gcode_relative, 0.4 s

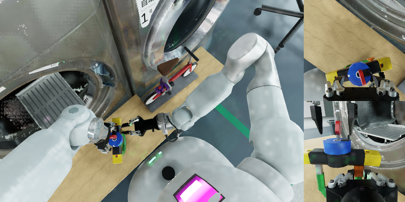R 397 41 343, 53 79 -32, 83 -56 0, 24. L 364 82 442, -6 -6 -100, 63 -77 1, 71. Camera 203 13 1180, 23 -20 -95, -66 -75 0

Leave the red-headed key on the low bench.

T1 G91 G1 X0.0 Y0.0 Z0.0 A0.0 B0.0 C0.0 S7.2
T2 G91 G1 X1.8 Y0.6 Z5.0 A0.5 B1.1 C10.5 S30.4
